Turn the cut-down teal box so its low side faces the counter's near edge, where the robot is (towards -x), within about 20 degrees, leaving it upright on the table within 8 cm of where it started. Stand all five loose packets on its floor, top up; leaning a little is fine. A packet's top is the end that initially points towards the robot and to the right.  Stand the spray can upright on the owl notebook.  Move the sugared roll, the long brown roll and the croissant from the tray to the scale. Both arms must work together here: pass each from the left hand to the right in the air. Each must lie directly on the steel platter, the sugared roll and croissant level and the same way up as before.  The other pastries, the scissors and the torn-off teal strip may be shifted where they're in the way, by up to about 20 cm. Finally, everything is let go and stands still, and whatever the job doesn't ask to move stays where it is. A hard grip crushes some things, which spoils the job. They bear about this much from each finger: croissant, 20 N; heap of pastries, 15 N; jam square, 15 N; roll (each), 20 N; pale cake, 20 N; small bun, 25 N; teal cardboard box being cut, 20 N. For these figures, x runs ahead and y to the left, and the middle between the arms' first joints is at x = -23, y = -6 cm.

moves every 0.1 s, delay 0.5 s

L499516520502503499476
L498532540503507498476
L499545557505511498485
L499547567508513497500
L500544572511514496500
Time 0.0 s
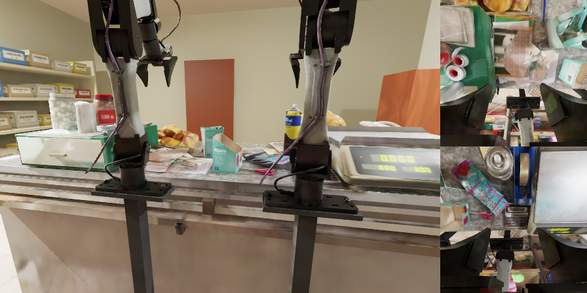C513 R573483425509589544598499482087 L436481451506586550599503483087

L500541574512514495500
L500540575513515495500
L500542574512515495500
L501543571512515495500
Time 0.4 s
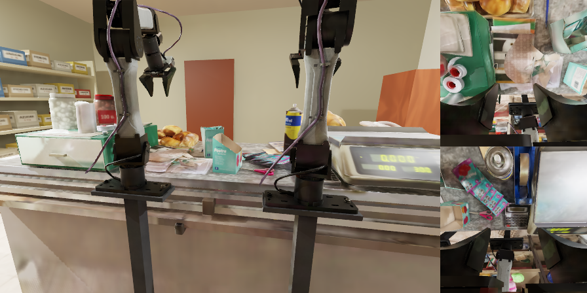C513 R573483425509589544598499482087 L436490458508587548598502480063

L501543570511515495500
L501542570512515495500
L500539572512515495500
L500518554512512496500
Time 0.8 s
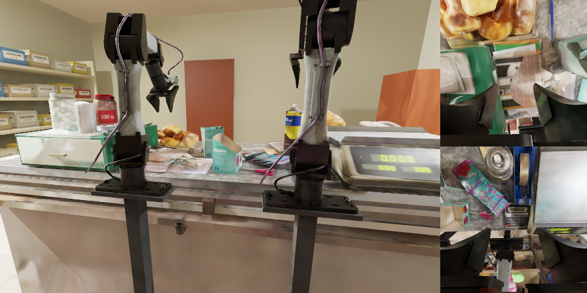C513 R573483425509589544598499482087 L435509481517585551595501468063

L501499534511509497500
L502486516509506497500
L502483512508504497500
L501485510506503497500
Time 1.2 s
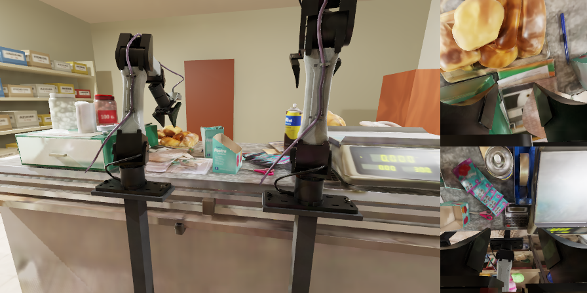C513 R573483425509589544598499482087 L434528499526582551590498457063

L501486508505503498500
L500488507505502498500
L500494503503502499500
L501498500
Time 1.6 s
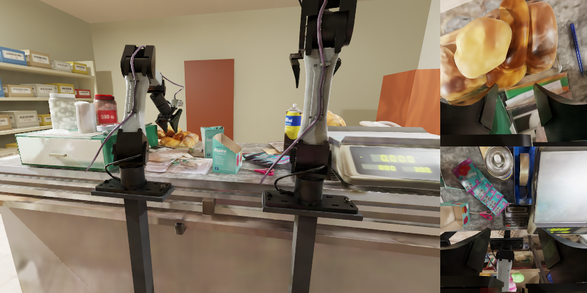C513 R573483425509589544598499482087 L434534508530580553588499452063

hold
hold
hold
hold
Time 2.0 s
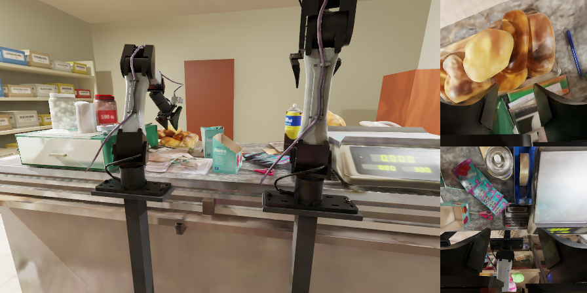C513 R573483425509589544598499482087 L434531510532576556586500450063

L503510503499499500500
L506520507499498500500
L509530510
L511541511498497500500
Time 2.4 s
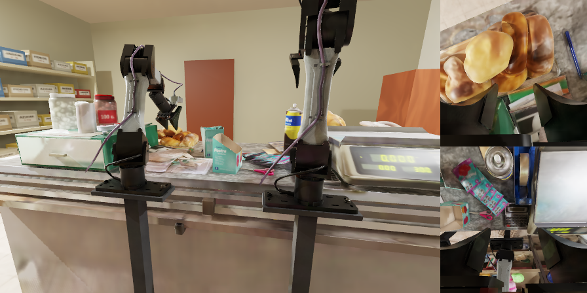C513 R573483425509589544598499482087 L434530510533576556586500449063

L513548510495496500500
L513549509494496500500
L510541509495496500500
L507534508496496500500
L506531507496496500500
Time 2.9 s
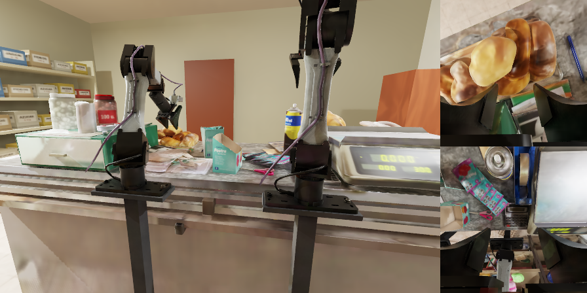C513 R573483425509589544598499482087 L434530513533573559586503449063

L506530507496496501500
L506527505495497501500
L505522503496497501500
L503517503496497501500
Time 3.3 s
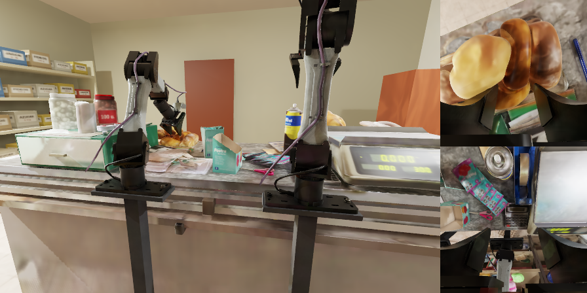C513 R573483425509589544598499482087 L438539516534574559586502449063

L502516502497497501500
L503516502497497501500
L503516502497497501500
L502515501497497501500
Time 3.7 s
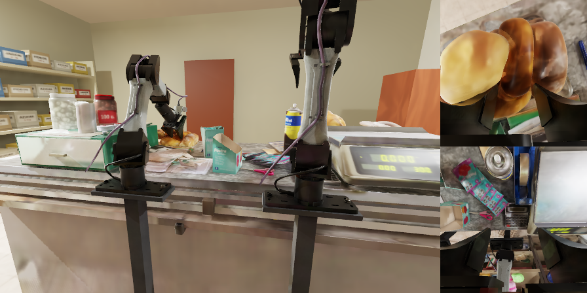C513 R573483425509589544598499482087 L439543518533574559586501449063

L501512500497498500500
L499507500
L501505499
L501503498
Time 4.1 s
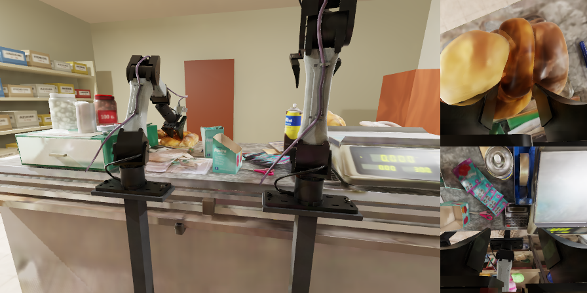C513 R573483425509589544598499482087 L439544518533574559587501450063

L501502497
L501501497
L501501497
L501501497
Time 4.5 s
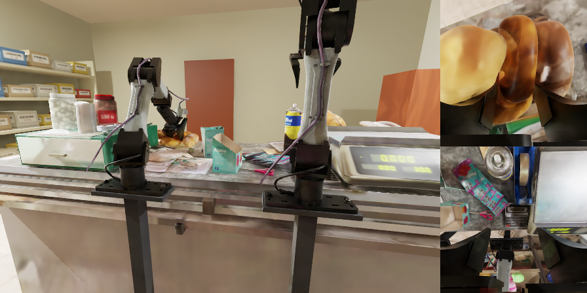C513 R573483425509589544598499482087 L439546519531575558588501452063

L501501497
L501501497
L501501497
L501501497
L501501498
L501501498499500500494
L501501498499500500494
L501501498499500500489
L500501498499500500489
L500501498499500500489
L499501498499500500489
L499501498499500500489
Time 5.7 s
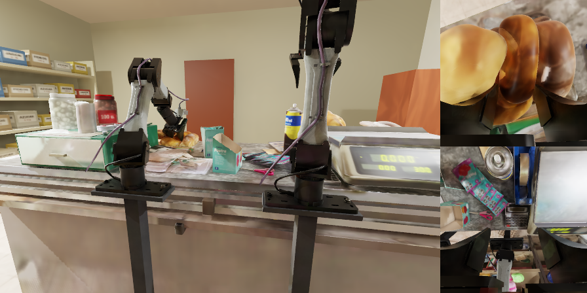C513 R573483425509589544598499482087 L439547519531575558588501452060

L499501498499500500489
L499501498499500500489
L499501498499500500494
L499501499500500500494
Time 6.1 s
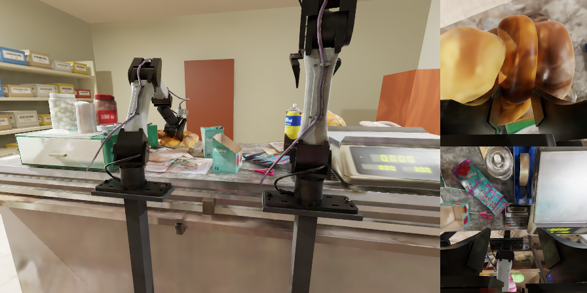C513 R573483425509589544598499482087 L440547519531575558588501452048

L499500499500500500494
L499501499500500500504
hold
hold
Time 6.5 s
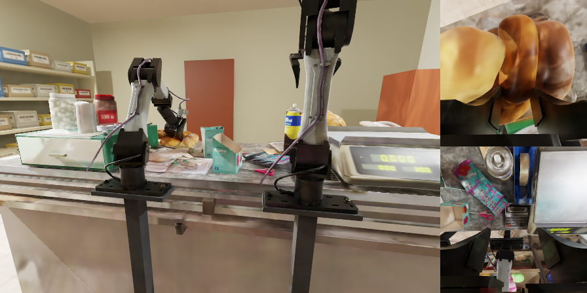C513 R573483425509589544598499482087 L440547519531575558588501452045

R492500508505491499500
R485501516510482497500
R479500523515475496500
R473494529519469496500
R472489532522467496500 L500486500
R471489534523466496500 L500473500
R470490534523465496500 L502457499
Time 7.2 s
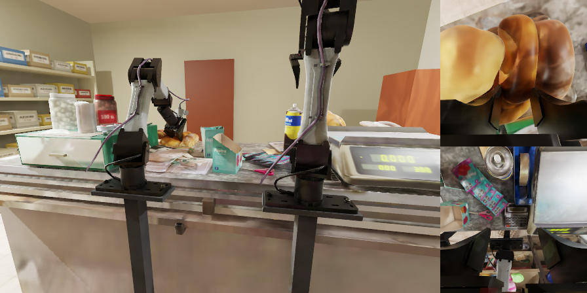C513 R573485425509589544599498484087 L440547519531576557588500452045

R469489535524465496500 L504442499502502500500
R469487535524465496500 L520429489508508502500
R468486535525464496500 L534418480514515503500
R468485534525464496500 L551409471519522504500
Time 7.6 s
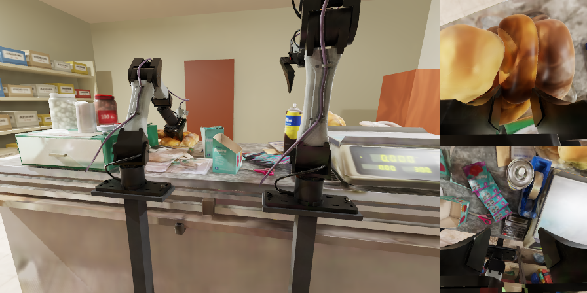C513 R567487431499584555600496509087 L440547519531576557588500452045

R467485532525464496500 L559404469523526504500
R466485531525463496500 L562410468524529503500
R465486531525463497500 L560419466523530503500
R464489531524463497500 L559432465520534502500
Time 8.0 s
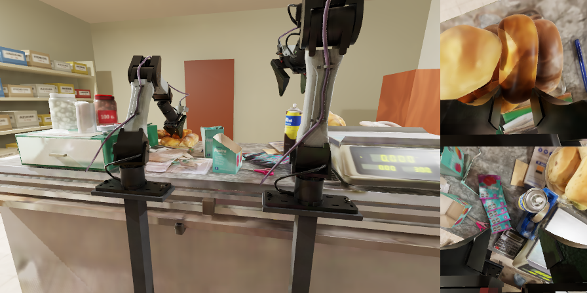C513 R560489439483575564592490537087 L441541515532579553587498450045

R464493532523463497500 L560440464517537501500
R464494531522463497500 L558450465514540499500
R465493529522463497500 L557454467513541498500
R464492527523463497500 L556453470512542496500
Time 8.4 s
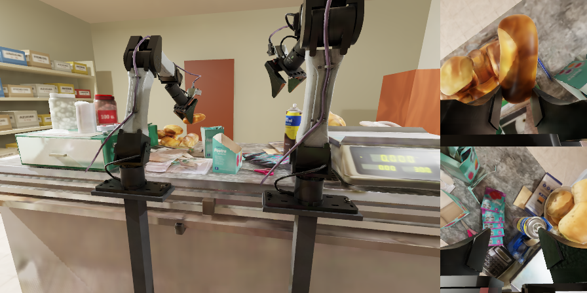C513 R553488447465564569577478560087 L460519504543572555572510431045

R464487527524463498500 L556458471511543495500
R464482527526463498500 L556468470508544495500
R464480525526462498500 L554479466504544496500
R471484514519471500500 L537485472503533497500
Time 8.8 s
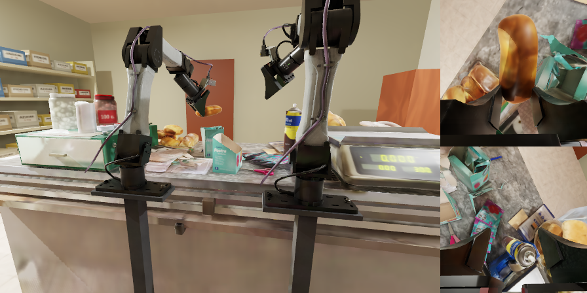C513 R546489455446554564554465576087 L477510492559569542544516412045

R478488502511481502500 L521486479502521497500
R484490493506488503500 L507486485502511497500
R487490493503492504500 L503484493503506496500
R488490494502493504500 L504484497504504495500
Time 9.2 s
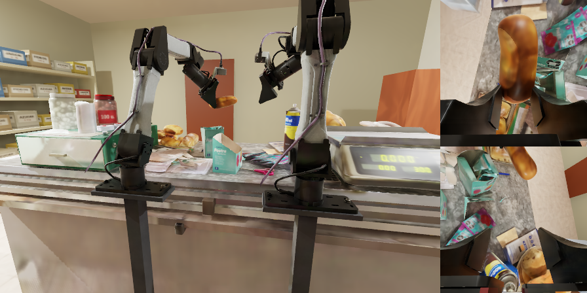C513 R539491463431548554531452582087 L492500486572565524512522403045

R489490494501494504500 L505484499504503495500
R491492496501495504500 L504485500504502496500
R494496497500497503500 L503487501504501497500
R497501499 L501491501502501498500
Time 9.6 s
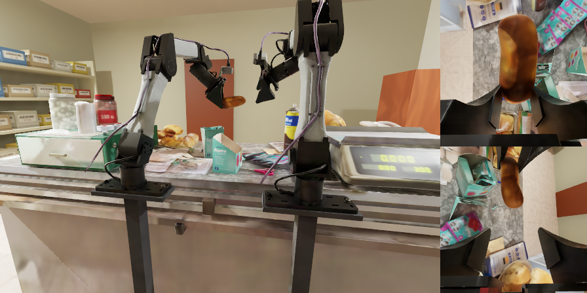C513 R535489469423544546513439579087 L501500480575566504486521403045

R499502500 L500495500
R500502501 L500496500
R501502501
L499502500
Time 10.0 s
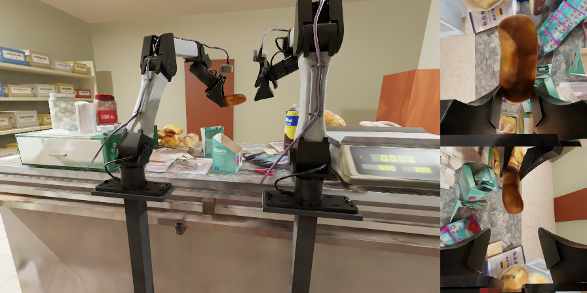C513 R533486467420541543511438578087 L502498479577564503484523404045

L499502500
L499502500
L499502500
L499502500
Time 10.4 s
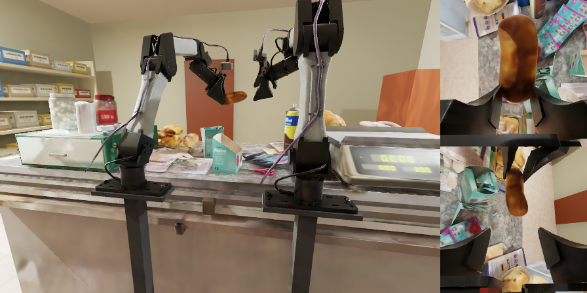C513 R532487467419540542511439578087 L502496479578563503484525405045

L499502500
L499502500
L499502500
L499502500
R492505506500501500494 L499502500
R483511512500500500494 L499502500
R477515516500501500489 L499502500
R478520519499502499489 L499502500
R482522521499504499492
R485520522500505498500
R485519520500505498500
R486516520500505498500
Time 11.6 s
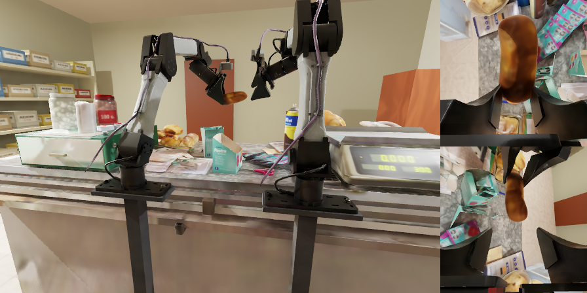C513 R528487468417539541509438578080 L502496479578563503484525405045

R492513516500505499500
R499511513500506499500
R505509509500506499500
R505508508500505498500
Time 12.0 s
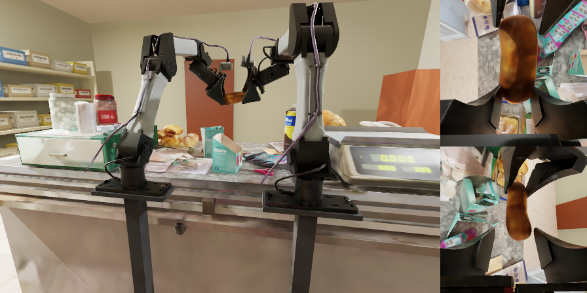C513 R520491471416539539508439579071 L502496479578563503484525405045

R505507506500504498500
R504507506500504498500
R503506504500503499500
R503505503
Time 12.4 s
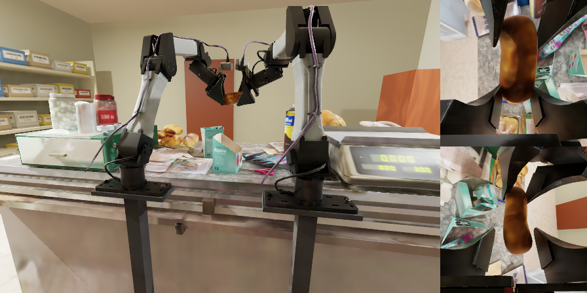C513 R515493474417539539508439579071 L502496479578563503484525405045

R501501502
hold
hold
hold
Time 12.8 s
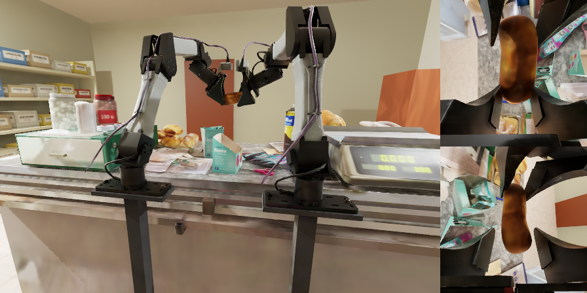C513 R516494475418540541510439578071 L502496479578563503484525405045

hold
R500500499500500500494
R500500499500500500494
R500500499500500500489
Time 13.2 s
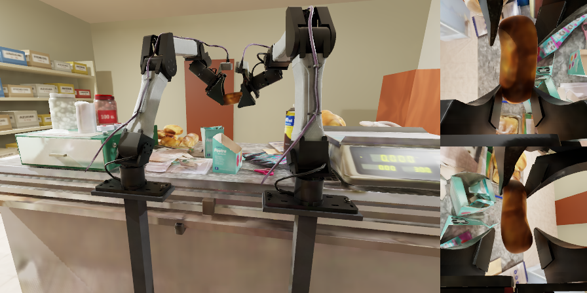C513 R517495476419540543511438578071 L502496479578563503484525405045

R500500499500500500489
R500500499500500500489
R500499499500500500489
R500499500500500500489
R500499499500500500489
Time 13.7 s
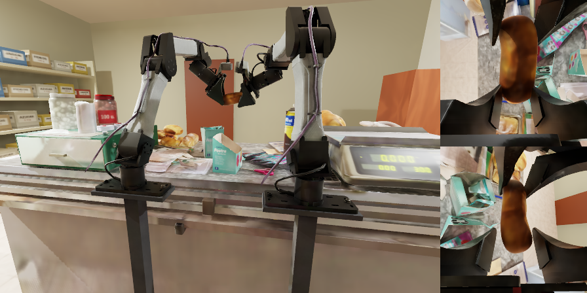C513 R517495476419540543511438578064 L502496479578563503484525405045

R500499499500500500489
R500500499499500500489
R500500498499500500489 L501499502
R500500498499500500489 L501498502
